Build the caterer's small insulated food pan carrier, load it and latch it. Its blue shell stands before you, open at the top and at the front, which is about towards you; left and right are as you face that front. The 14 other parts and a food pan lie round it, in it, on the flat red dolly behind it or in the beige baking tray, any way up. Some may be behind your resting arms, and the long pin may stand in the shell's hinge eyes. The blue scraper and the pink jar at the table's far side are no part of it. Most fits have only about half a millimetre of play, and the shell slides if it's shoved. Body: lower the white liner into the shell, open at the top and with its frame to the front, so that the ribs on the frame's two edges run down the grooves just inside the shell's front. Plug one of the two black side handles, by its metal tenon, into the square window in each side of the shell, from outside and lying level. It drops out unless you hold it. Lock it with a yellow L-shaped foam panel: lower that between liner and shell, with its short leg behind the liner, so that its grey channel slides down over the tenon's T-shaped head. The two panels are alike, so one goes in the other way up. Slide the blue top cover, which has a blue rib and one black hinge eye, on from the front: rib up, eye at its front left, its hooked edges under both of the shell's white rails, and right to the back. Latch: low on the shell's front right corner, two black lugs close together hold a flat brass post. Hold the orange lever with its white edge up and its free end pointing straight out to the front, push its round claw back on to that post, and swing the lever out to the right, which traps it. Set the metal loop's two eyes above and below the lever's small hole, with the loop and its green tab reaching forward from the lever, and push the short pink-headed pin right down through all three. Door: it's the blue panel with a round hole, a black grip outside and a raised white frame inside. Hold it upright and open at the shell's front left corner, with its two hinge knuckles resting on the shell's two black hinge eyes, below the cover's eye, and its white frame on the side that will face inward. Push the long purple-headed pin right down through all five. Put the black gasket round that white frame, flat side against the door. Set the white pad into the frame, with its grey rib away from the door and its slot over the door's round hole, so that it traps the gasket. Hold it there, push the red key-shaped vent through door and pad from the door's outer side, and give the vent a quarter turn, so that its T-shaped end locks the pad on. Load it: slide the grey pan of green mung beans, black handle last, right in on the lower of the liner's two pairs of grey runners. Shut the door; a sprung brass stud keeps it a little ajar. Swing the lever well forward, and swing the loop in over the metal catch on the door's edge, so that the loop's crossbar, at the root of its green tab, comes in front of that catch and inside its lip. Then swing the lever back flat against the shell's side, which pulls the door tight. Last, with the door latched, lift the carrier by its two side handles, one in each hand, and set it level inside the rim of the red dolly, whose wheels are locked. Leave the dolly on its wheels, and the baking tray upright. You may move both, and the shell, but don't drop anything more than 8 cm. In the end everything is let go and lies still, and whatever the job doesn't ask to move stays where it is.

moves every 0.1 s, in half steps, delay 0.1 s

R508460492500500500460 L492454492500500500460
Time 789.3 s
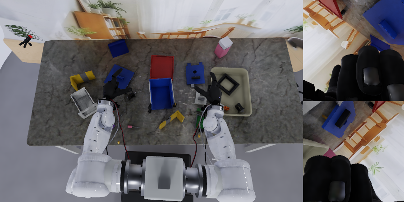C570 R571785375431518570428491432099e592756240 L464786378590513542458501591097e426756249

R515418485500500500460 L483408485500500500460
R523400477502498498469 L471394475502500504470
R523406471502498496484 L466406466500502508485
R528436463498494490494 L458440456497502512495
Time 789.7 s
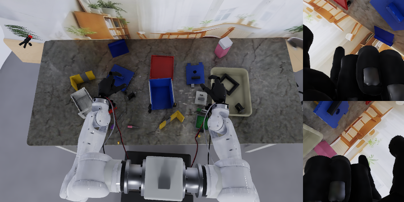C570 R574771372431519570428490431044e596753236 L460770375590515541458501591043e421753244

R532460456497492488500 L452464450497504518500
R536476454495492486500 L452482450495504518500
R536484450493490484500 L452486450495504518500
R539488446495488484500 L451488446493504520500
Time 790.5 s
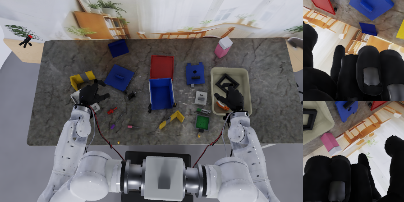C570 R587761354427535559436497423040e611737220 L442760357585538536462497593040e408736227

R539490446493488482500 L449490446493504520500
R528496465495494488500 L466494464497502514500
R526494465495494488500 L466494466497502514500
R532492454495490486500 L458492454495502516500
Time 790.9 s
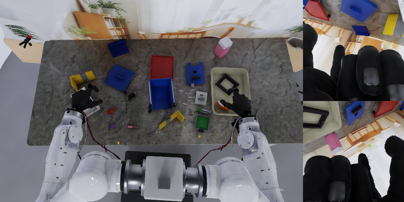C570 R593759346427544553442500419040e613728213 L434759348581549532465496594040e406729219

R540490448493490484500 L447490448495502520500
R528496465495494488500 L466494464497502514500
R528494465495494488500 L464494464495502514500
R534492452493490486500 L458490454493504516500
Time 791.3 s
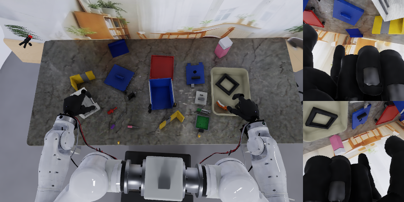C570 R599758337428552546447502415040e613721207 L426757340575559529467495594040e408723212

R538492450495492484500 L452490452495502518500
R528494465495494488500 L464494466497500514500
R523496471496494492500 L483498485498500506500
R523494473498494492500 L498498496
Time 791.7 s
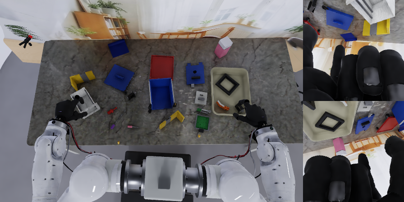C570 R604757329430560540453504412040e611716201 L419755332569567526469495595040e410718206

R525498473496498492500
R521498477496498492500
R515498483498496494500
R511498485
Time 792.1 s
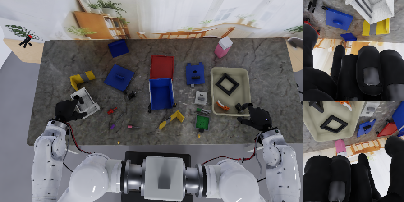C570 R608756324432564536456504410040e610713199 L418755332569567526469495595040e411718206

R511500487498498496500
R511500487498498494500e488508493
R511498487e486510493
R512494491500500498500
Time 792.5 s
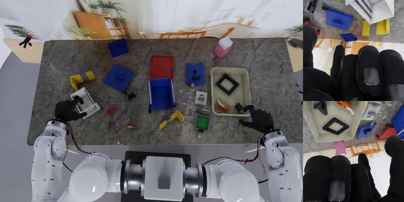C570 R610756322433567534458504409040e609713198 L418755332569567526469495595040e411718206

R508498496
R504500498
hold
hold
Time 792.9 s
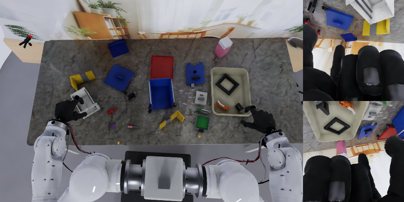C570 R611755321434567534458504409040e608713197 L418755332569567526469495595040e410718206

L497528512496494506484
L493554524491486512484
L499548524492490508495
L501548524492490508500
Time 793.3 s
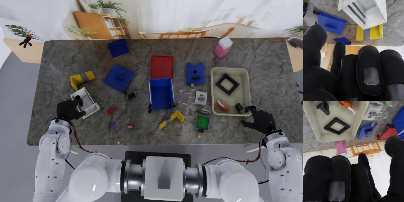C570 R611755321434567534458504409040e608713197 L417762335564572527464497593024e408719209

L493560530491486512500
L499550524492490510500
L499548524492490510500
L497552526490488510500
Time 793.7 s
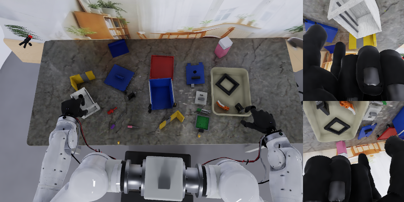C570 R611755321434567533458504409040e608713197 L416772339555578529456499590024e404722216

L499548524492490510500
L501526516496496506500
L501522512496496504500
L495524514496494506500
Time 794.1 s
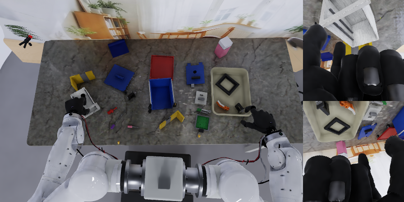C570 R611755321434567534458504409040e608713197 L415780343549583528450500587024e401725222

L499524514496496506500
L499518512498496504500
L498516510498496504500
L496514508
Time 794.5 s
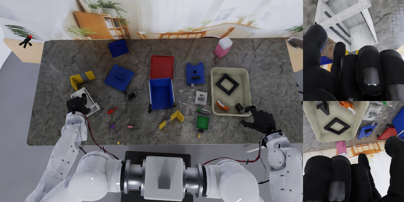C570 R611755321434567534458504409040e608713197 L415785345545585528447500585024e400727226

L498512508498498504500
L496512508498496504500
L498512508498496504500
L498508506
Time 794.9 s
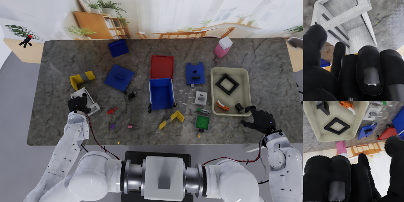C570 R611755321434567534458504409040e608713197 L414787346542586527445500584024e400728229

L500502504
hold
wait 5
L500516502500500500489
L500528502500500500489
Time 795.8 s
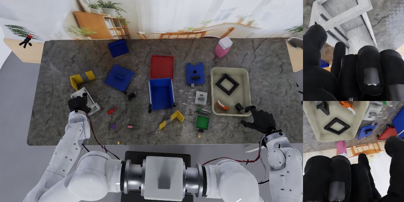C570 R611755321434567534458504409040e608713197 L414788347541587528445500583021e400729230

L502530500
L504524500
L502520500
L502516500
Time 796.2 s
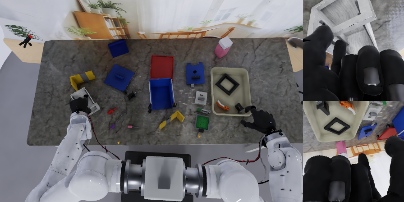C570 R611755321434567534458504409040e608713197 L414793347541587527445500583014e401731231

L502514500
L502514500
L502516500
L502514500
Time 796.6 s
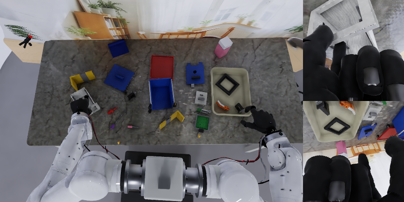C570 R611755321434567534458504409040e608713197 L414796347541587527445500583014e401732231

L502506500
hold
hold
hold
L502500500500500498487
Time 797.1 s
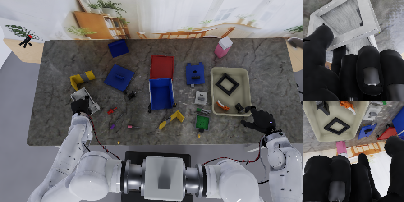C570 R611755321434567534458504409040e608713197 L414798347541587527445500583014e402732231

L502500500500500498487
hold
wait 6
R492502504495496512500 L500470500
R486504509489494527500 L500440500
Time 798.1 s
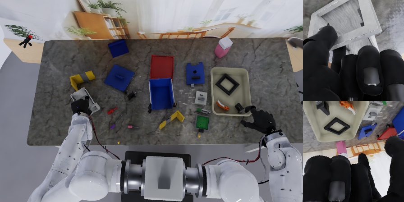C570 R610755321432566533459503409040e609713198 L415797347542587527444501583007e402732231

R492504508491494518500 L498448502
R479510515491496514500 L518456503500502500497
R459512524489494523500 L538454500496504498497
R465510520493494518500 L534456504
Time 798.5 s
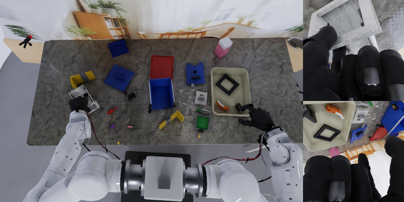C570 R606756323421556526462490408040e614712202 L417787347543587526445502583007e399729231

R471510517493496514500e517512525 L542464504498504498497
R465512522491496518500 L556466503494506496497
R459510526491494520500 L569460509496508496497
R475508515494496510500 L540474508
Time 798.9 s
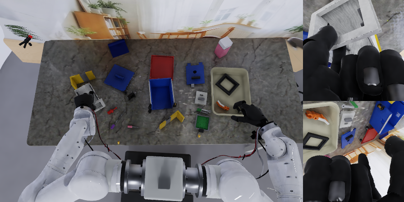C570 R599758327413546520468479408040e618714208 L426780347545587521447507585007e397727235

R475508515494496510500 L544478508500506500497
R467510520491496518500 L556476507498508500497
R461512524491496520500 L571468511500510498497
R477510515494498510500 L542478508500506498497
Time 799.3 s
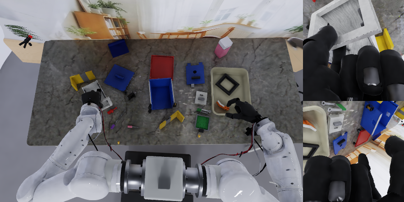C570 R592760331408536515473471408040e622714214 L437775348547586518451509587007e395728242

R475510515494496510500 L545480510500506498497e509522526
R467510520491496518500 L559478509500508498497e516530535
R461512524491494520500 L575472512502510496497
R477508515494496510500 L547482510502506498497
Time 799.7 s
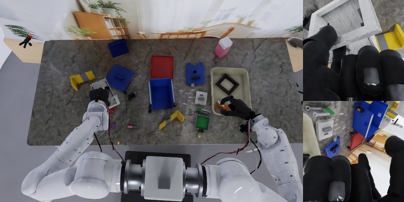C570 R586761334404526511480463409040e626714220 L447772350549586514455510589007e396731248

R475508515494496510500 L547482510500508498497
R467510520491496516500 L559478509500508498497e528536539
R461514522491494518500 L571472513502510498497e538546544
R477508515494496510500 L550482508500506496497
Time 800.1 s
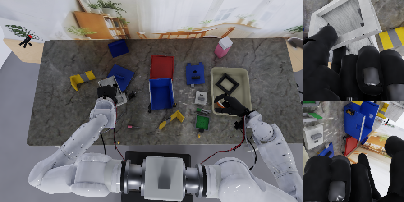C570 R580763338401515507487456411040e629715227 L458768351550586511460511591007e399736256

R475508515495496512500 L550484506502508498497
R465510522491496518500e498526534 L562486505504510500497
R459514524491494518500e492540536 L576484504504512500497e546538534
R477504517496498510500 L548490502504508500497e537532516
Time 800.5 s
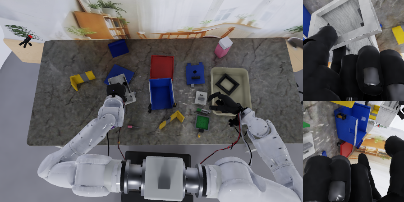C570 R573765341400504503495450413040e630718234 L469765352551585509466510593006e405741263

R477504517495498512500 L548492500504508498497
R467510522491496518500 L560490501504510502497
R459512526491496520500 L576488500504514502497
R475506519497498512500 L550492502504510500497e535522518
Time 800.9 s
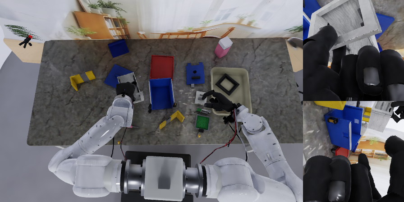C570 R567767344400493501503445416040e627725239 L480763353551585508472508596006e412747268

R475504517495498512500 L548494502504508500497e537522512
R467508522491496518500 L560496501504508500497
R459510524491496520500 L576494498504512500497
R475506519495498512500 L548496500504508502497
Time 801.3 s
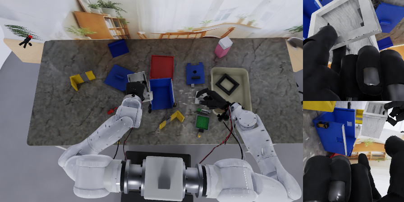C570 R561768348402481499512442419040e623733244 L492762353552585507478505597006e420751272

R475506517495498512500 L548502500506508502497
R467510522493496518500 L560508501508510504497
R457512524491494520500 L576510498508512502497
R475506517495498512500 L548506498504508502497
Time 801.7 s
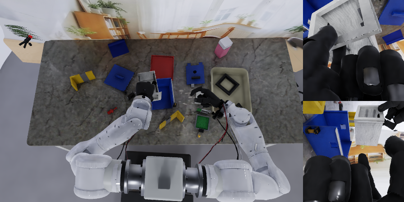C570 R554770351405470497521440423040e617740249 L503763353551586508484500599006e426753276

R475506517495498512500 L546508498504508502497
R469510520491496516500 L556508501508508504497
R465510522491496516500 L562510497506510504497
R473506517495498512500 L550508498506508502497
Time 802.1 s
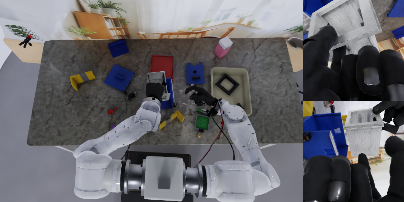C570 R548772354409459497530439427040e612745254 L514764353550586509490496599006e433755278

R475506517495498514500 L526502501e520506497
R475508515493496514500 L508502500
R477508515494498510500
R481506513496498508500
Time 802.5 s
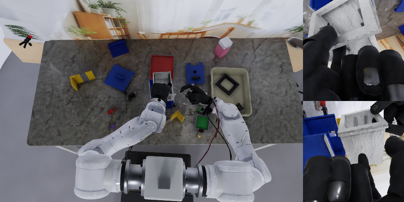C570 R543773357413451497537439430040e606749259 L519765353550586510492493599006e437756278

R484504509496498508500
R486504509496498506500
R490502506
R490502506495498512500
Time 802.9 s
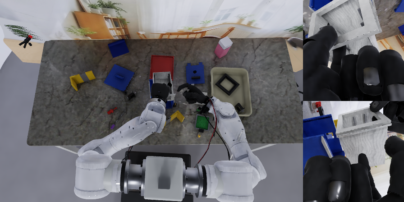C570 R540774359416446497541439432040e603750262 L519765353550586510492493599006e437756278

R488504507489496523500
R488506509489496521500
R494504506494498510500
R498502504
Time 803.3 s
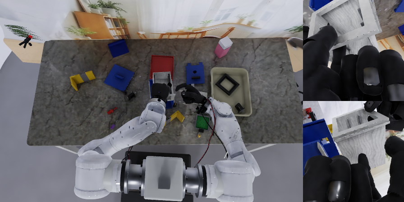C570 R538774360423436499550441437040e599752265 L519765353550586510492493599006e437756278

hold
hold
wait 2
L498508500496500500497
L498514500492500498497
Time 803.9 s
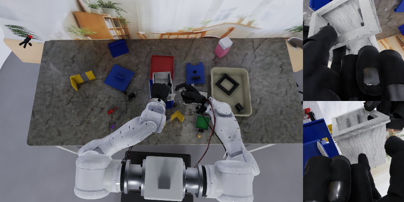C570 R538774360424435499551441437040e598752265 L519765353550586509492494600006e437756278

L498514502494500498497
L498512502496500498497
L498514500494500498497
L496514500494500500497
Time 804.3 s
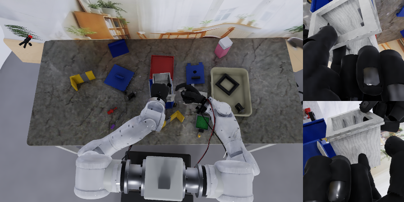C570 R538774360424435499551441437040e598752265 L518768353551586506492498600006e436756278

L498510502
L498508500
L500504500
hold
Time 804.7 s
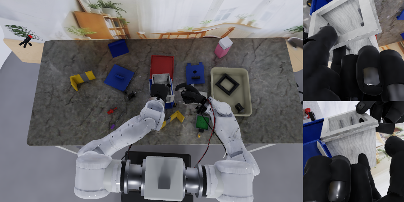C570 R538774360424435499551441437040e598752265 L518770353551586504492500600006e436756278

hold
hold
hold
hold
L500498500
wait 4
L500500502
L500502500
L500504500
L500506500
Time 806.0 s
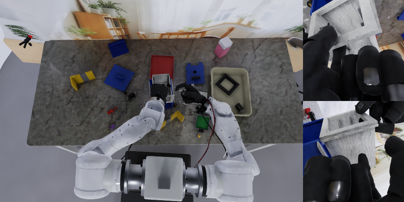C570 R538774360424435499551441437040e598752265 L518770353551586504492500600006e436756278

L500508498
L500510498
L500508498
L500506496
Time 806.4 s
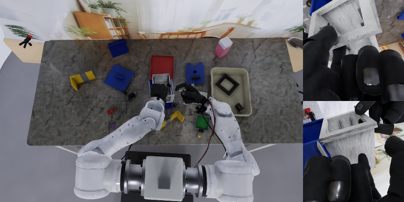C570 R538774360424435499551441437040e598752265 L518770354551586504492499600006e436756277

L500506496
L500506498
L498506498
L500504498
hold
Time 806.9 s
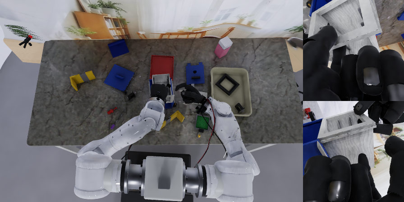C570 R538774360424435499551441437040e598752265 L518771354551586504492500600006e436756277

hold
L500508498
L500512498500500498497
L500518498
L498522500
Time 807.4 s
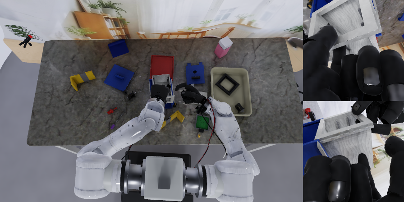C570 R538774360424435499551441437040e598752265 L518772353551586504492499600006e436757276

L500524500
L500526500
L500528500
L498528500
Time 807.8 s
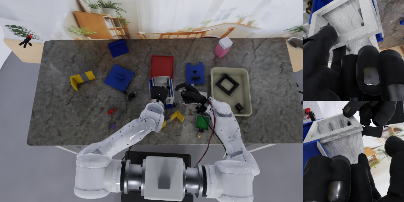C570 R538774360424435499551441437040e598752265 L518777353551586504492500600006e435757274

L500530498
L500534498
L500536498
L500538498
